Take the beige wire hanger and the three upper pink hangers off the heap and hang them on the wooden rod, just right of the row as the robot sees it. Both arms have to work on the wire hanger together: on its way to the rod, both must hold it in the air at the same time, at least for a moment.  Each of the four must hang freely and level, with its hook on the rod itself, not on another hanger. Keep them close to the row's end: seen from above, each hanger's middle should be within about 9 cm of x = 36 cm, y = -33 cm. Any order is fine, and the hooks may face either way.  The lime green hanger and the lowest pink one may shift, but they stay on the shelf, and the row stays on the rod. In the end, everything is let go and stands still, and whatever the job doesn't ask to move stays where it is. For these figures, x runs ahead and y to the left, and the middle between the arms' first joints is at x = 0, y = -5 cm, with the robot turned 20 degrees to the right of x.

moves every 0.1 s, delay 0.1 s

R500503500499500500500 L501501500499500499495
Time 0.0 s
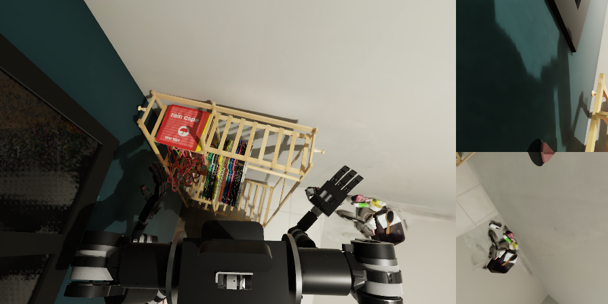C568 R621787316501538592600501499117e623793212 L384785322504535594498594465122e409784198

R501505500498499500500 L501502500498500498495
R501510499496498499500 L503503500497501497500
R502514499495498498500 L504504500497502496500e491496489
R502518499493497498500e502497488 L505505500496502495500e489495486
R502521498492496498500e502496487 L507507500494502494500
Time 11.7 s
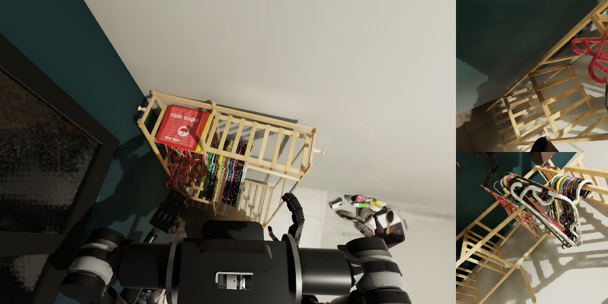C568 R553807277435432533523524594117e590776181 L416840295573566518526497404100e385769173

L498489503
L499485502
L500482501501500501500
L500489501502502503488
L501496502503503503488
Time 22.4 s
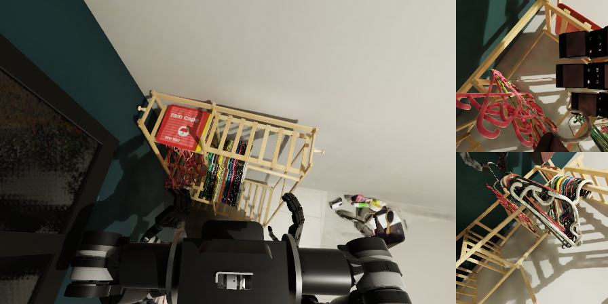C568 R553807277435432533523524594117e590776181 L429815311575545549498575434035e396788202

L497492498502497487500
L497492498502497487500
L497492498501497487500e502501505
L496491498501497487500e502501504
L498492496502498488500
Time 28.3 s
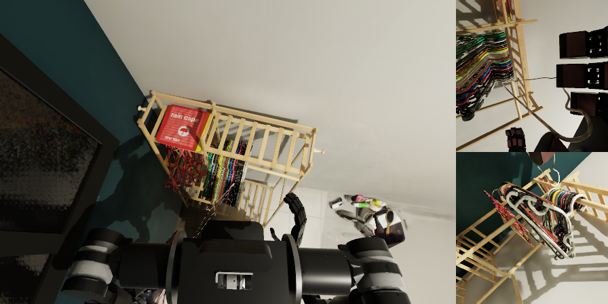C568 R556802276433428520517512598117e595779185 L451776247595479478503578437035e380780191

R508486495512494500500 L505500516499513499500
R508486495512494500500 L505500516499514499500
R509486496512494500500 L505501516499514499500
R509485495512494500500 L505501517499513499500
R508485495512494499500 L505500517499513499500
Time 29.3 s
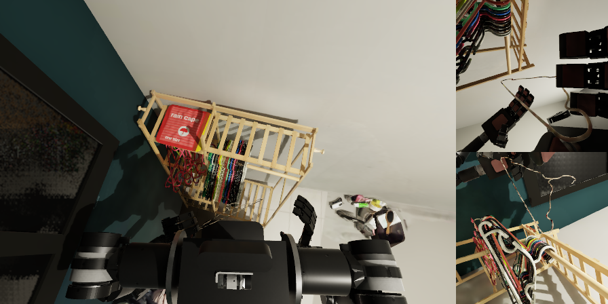C568 R564785269434431469493465593117e608789200 L457776265568474432471576442035e383791224

R501486498513494500500 L504491516500513500500
R499487499512494500495 L503488516501513500500
R497487500512493500495 L502486515502513500500
R494487501512493500495 L502484515502514500500
R492488501512494500494 L502482515502514500500
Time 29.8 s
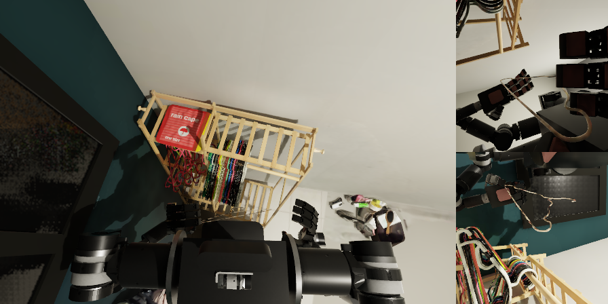C568 R563778269439442447482445581106e610792211 L458769273548475416456576453035e386791241

R491488502512494500496 L502480515502513501500
R489488503513494500495 L502479515502513501500
R488488503513494500494 L501482513502511500500
R487488504512494500494e500503528 L501485511502509500500
R488490503511494500496e500502526 L501488508502507500500
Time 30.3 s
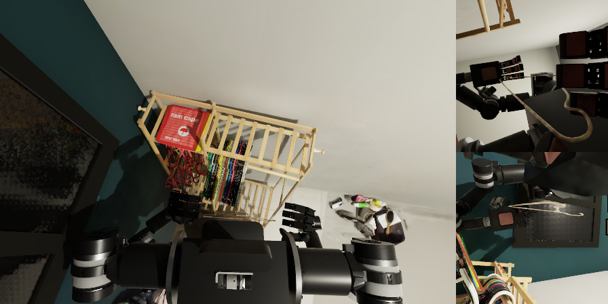C568 R557772270445455430474429566095e608793223 L459760279529478407447577465035e389790254

R490491502510494499495 L501491506501505500500
R492492503508496500500 L500495504
R494494502506497500500 L500498502
R496497501504498500500
R497498500
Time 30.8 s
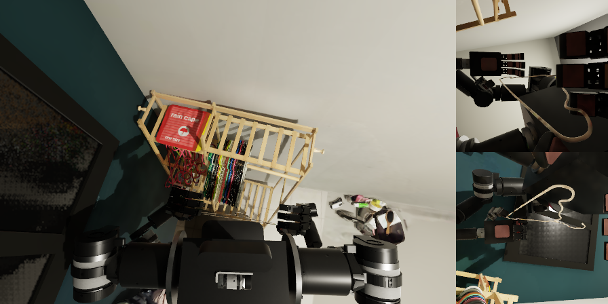C568 R553768271451467419468420552091e607794234 L459757281524479405445577469035e391789259

hold
hold
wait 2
R495499503501499500490
R491497506501498500490
R490496506
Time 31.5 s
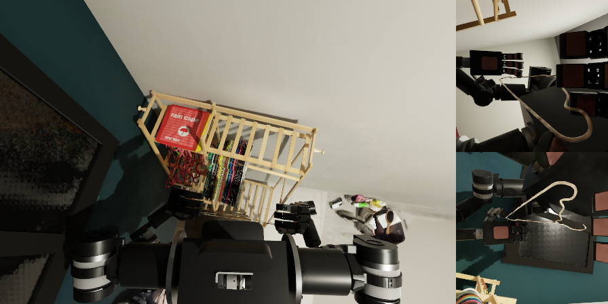C568 R551768272452468418468420550081e606793236 L459757281524479405445577469035e391789259

R491497505501498501493
R492497504501498501494
R492497504
R493498504501499500500
R493498503501498500495e501500509
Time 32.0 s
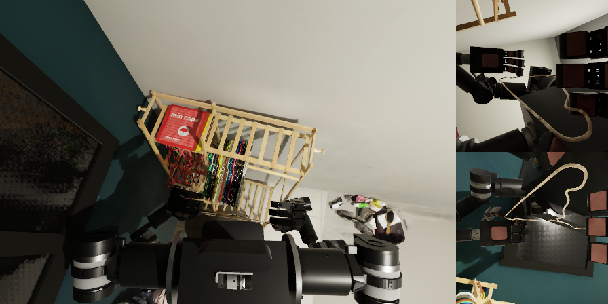C568 R546766274454469417467419549075e603793240 L459757281524479405445577469035e391789259

R493498502500499500495e502500507
R495498501
R497498500501499500500
R497499498
R497499497
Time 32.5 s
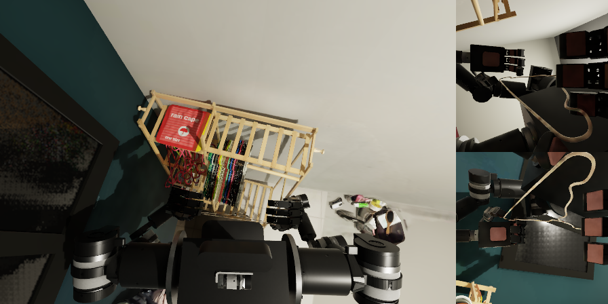C568 R544765275456470416466419547070e603792243 L459757281524479405445577469035e391789259

R498499496
R499500497
R500500498
R500500498
R499500497
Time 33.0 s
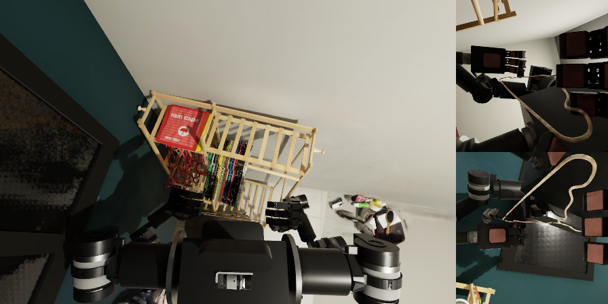C568 R543765274456470415466418547070e602793242 L459757281524479405445577469035e391789259

R499500497e507501500
R500499497e508501501
R500500497
hold
R500499499500500500493
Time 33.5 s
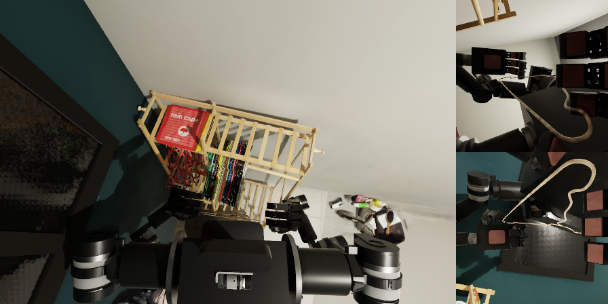C568 R542765272456470415466418547070e604793241 L459757281524479405445577469035e391789259

R499497500500500500493
R498497500
R498497500500500500495
R499498500500500500491
hold
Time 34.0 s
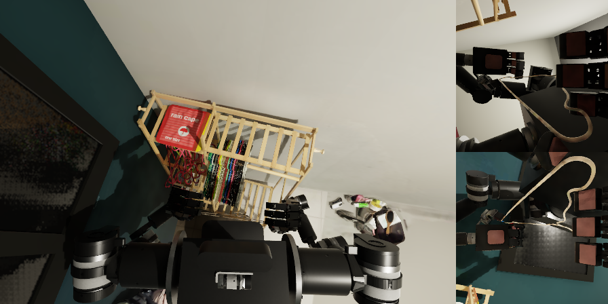C568 R542763272456470415466418547054e604793240 L459757281523479405445577469035e391789259

R500500500500500500495
hold
hold
Re504500503
Re504500503
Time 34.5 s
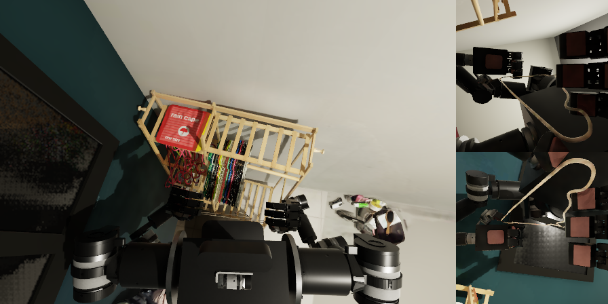C568 R542763272456470415466418547049e604793240 L459757281523479405445577469035e391789259

hold
hold
R500499500500500500493
R500499500500500500493
hold
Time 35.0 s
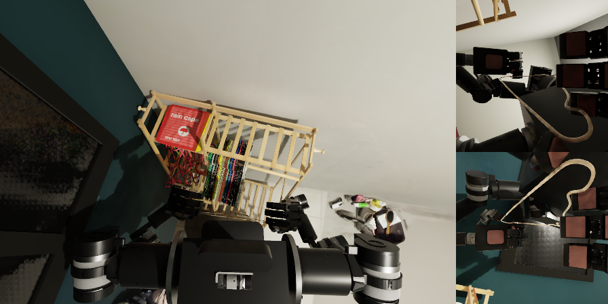C568 R542763272456470415466418547042e605793241 L459757281524479405445577469035e391789259

hold
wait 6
R500500500500500500493
R500500500500500500493
hold
hold
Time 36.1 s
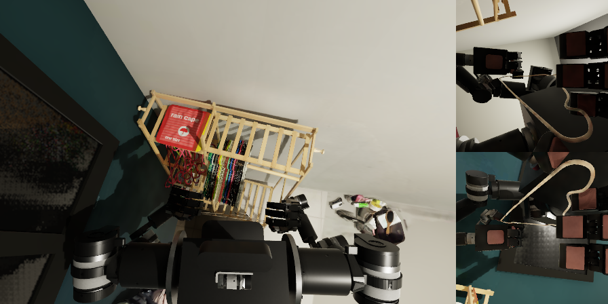C568 R542763272456470415466418547035e605793241 L459757281524479405445577469035e391788259

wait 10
L500500500500501500506
L500500500500501500506
hold
hold
hold
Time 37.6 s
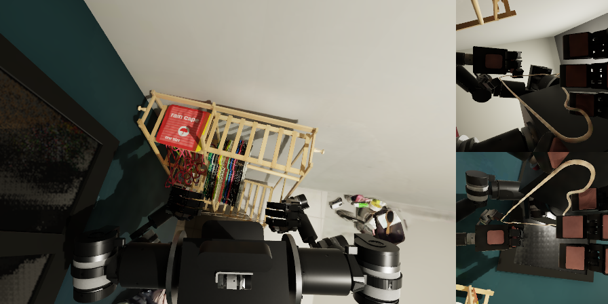C568 R542763272456470415466418547035e605793241 L459757282523479405444577470040e391788259

L500500500500500500507
L500500500500500500507
hold
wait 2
L500500500500500500507
L500500500500500500507
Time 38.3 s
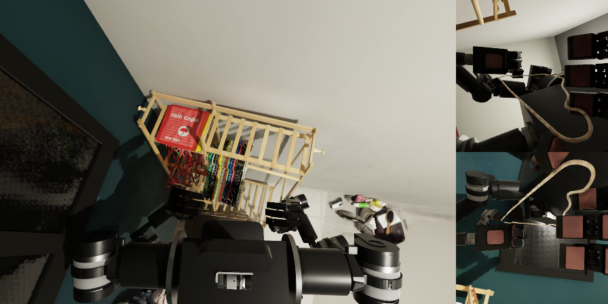C568 R542763272456470415466418547035e605793241 L459757282523479405444577470052e391788259

hold
hold
hold
L500500500500500500507
L500500500500500500507
hold
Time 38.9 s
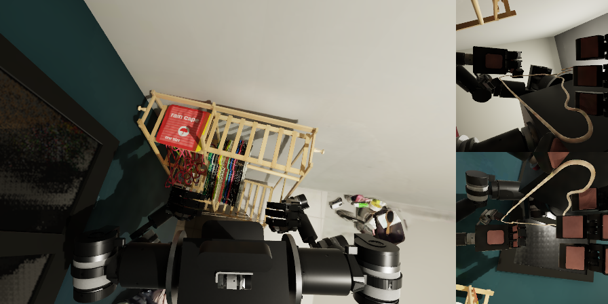C568 R542763272456470415466418547035e605793241 L459757282523479405444577470059e391788259

hold
hold
L500501500500500500509
L499502500500500500509
L498503500500500500511
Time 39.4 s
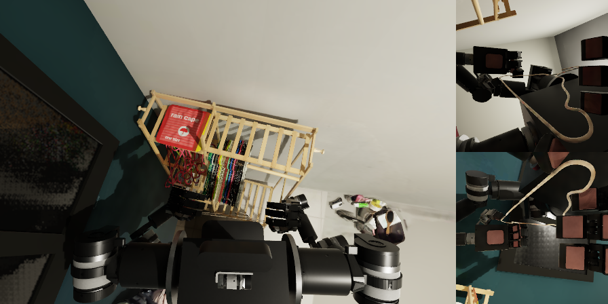C568 R542763272456470415466418547035e605793241 L459758281523479405444577470068e391788259

L498503500500500500509
L497503501500500500509
L496503501500500500507
L494503501
L492504502
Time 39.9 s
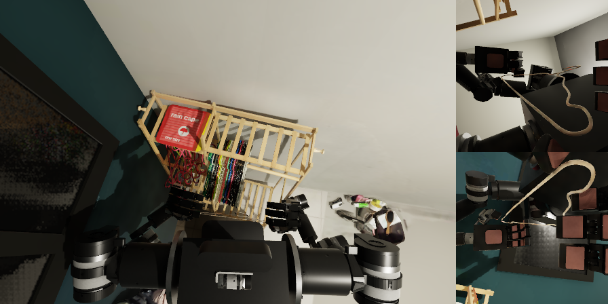C568 R542763272456470415466418547035e605793241 L457759282523479405444577470083e391788260

L491504502
L491503502
L491503504
L491503505
L491502506
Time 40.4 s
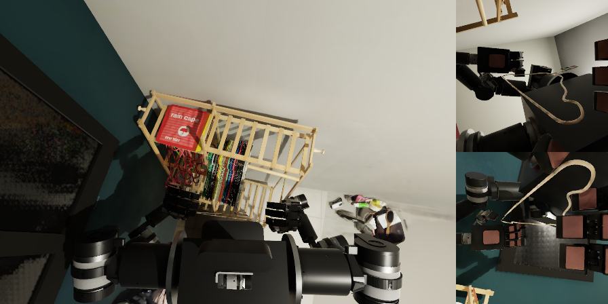C568 R542763272456470415466418547035e605793241 L453761283523479405444577470083e389788261

Re505500504 L492502507
Re505500504 L493502508
L493501509
R504501498 L495501507499496500500
R507501496499501498500 L498501504499493501500
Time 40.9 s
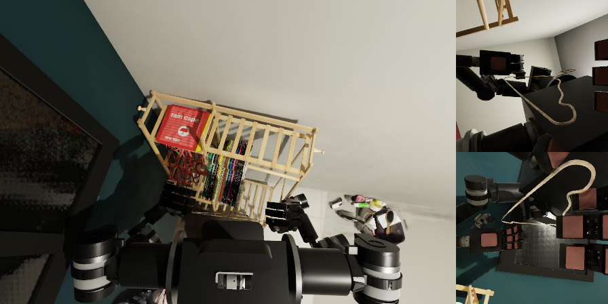C568 R542763272456470415466418547035e607793240 L449762287524479405445577469083e388787263

R514502493499503496500 L500502501498491502500
R520504490499503495500 L502502500496489501500
R526505486498504493500 L503502499496488501500
R531505483498505492500 L504501498496487502500
R534505481498505491500 L504501497496487502500
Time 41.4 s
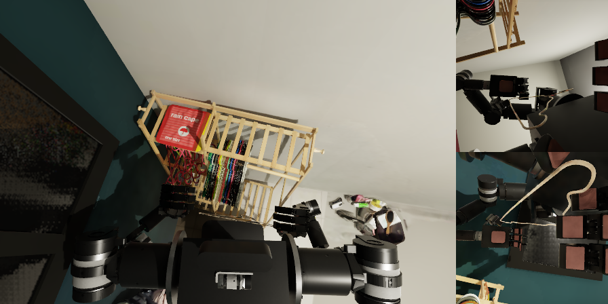C568 R552765266449472419461423551035e619794229 L450762288543475413451574454083e382790252

R536505480498506491500 L504502497496487502500
R535507480498506491500 L504502497496486502500
R533507480498506491500 L504502497496486501500
R531508480498507492500 L504502497495487501500
R530510480497508493500 L504501497495487502500
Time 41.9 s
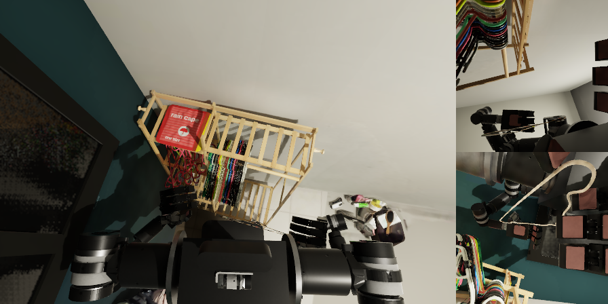C568 R570768256435480426455432558035e640788209 L453763287565471430463568437083e377791235

R527511481497508494500 L503501497496487503505
R525512481497509494500 L503502498495487503505e505497464
R523514480497510494500 L501503499495488503500e507496464
R522515480496510495500 L500503500495488503500
R520516481496511495500 L499503501494488503505
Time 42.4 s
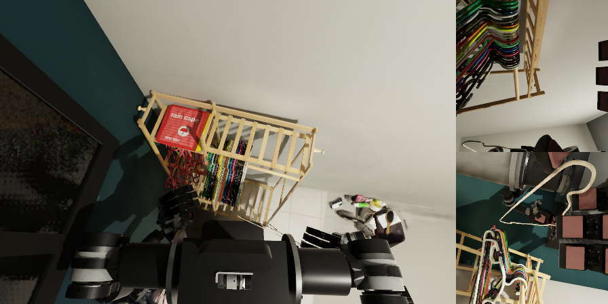C568 R584775245421485440459440569035e651776192 L455763286581470450476561424087e378789216

R518517481497512496500 L497503501493488504500
R515518482497512497500 L496503502493489505505
R512519483496512497500 L494504502493489505505
R508518486497512497500 L492505503493490505507
R506517489497512497500 L492505504492490506505
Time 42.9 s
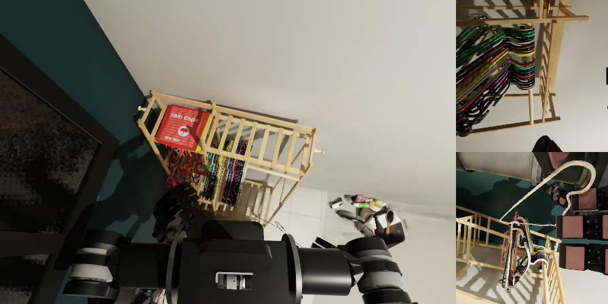C568 R592785236409489460472447580035e653768179 L453765288593473473489549414099e378784199

R502515492497512498500 L491505504492490506506
R499515494498512499500 L490505504491491506505
R494514498499512499500 L489505505491491507507
R491512502499512499500 L489505505491490507505
R486511506499511500500e488502494 L490505505492491506505
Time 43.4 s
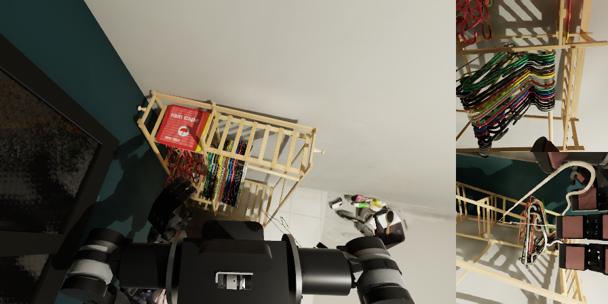C568 R591794233402492482489451586035e646766173 L448768291598483494500534406111e379776184

R481510509499510500500e486504496 L491504504493493505500
R476508513500510500500 L494503503495495503500
R474507516500510500500 L495502502496496503500
R471506519500509501500 L497502501498497502500
R468505521501510501500
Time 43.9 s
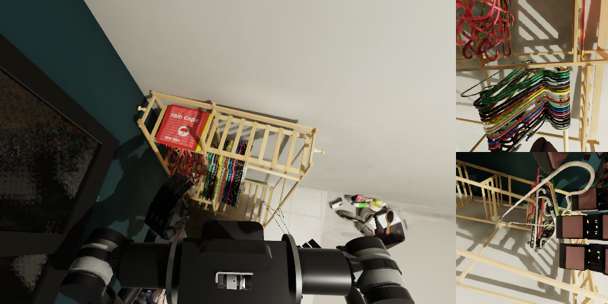C568 R580799240400493502505452587035e635769170 L444769293599491506508525404115e381770176

R467504522502510501500
R466504522501509501500
R465504523501509501500
R465504523502510501500
R465504523501510502500
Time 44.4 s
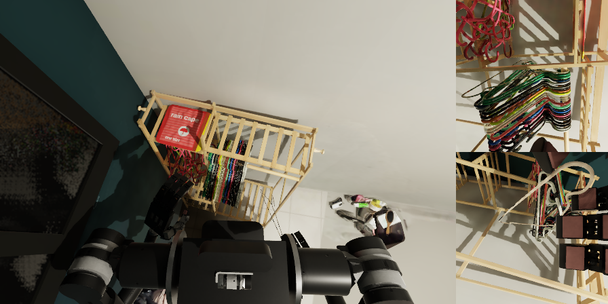C568 R563802252402493520521450584035e617774173 L444769293599491507509525404115e382770175

R465504523501509502500
R467504522502509501500
R468504521501509501500
R473503518501507501500
R477502515501505501500
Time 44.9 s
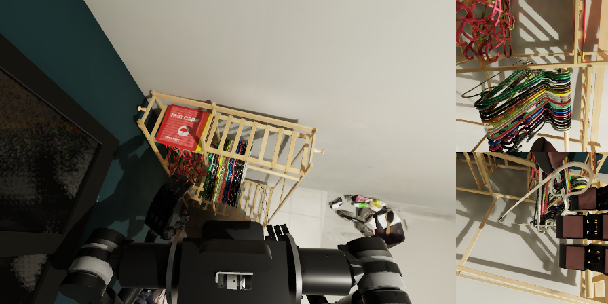C568 R545806265408491538537449577035e600779181 L444769293599491507509525404115e382770175

R484501511501504500500
R489500507
R494500503
R498499501
hold
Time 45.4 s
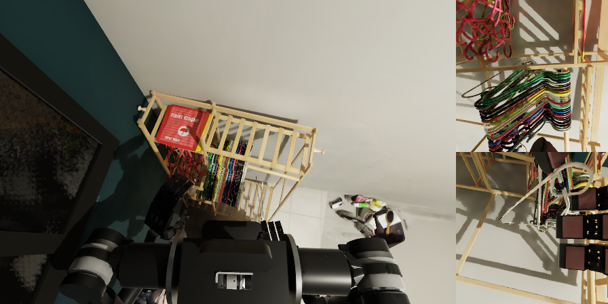C568 R540806268409490541540448576035e595781186 L444769293599491507509525404115e382770175

hold
hold
R499500506
R499500513501501500500
R499500514
R499500514
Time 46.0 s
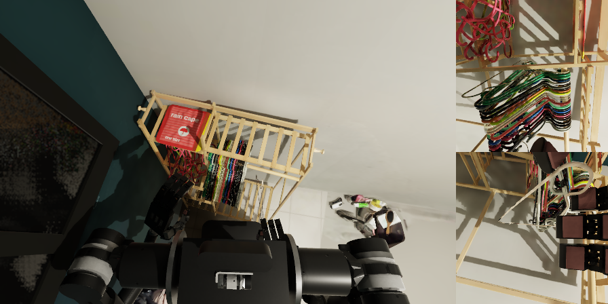C568 R540806271410490541540448575035e594782188 L444769293599491507509525404115e382770175

R499500514501500501500
R499500509
R499500510
R498500513
R498500514501500500500
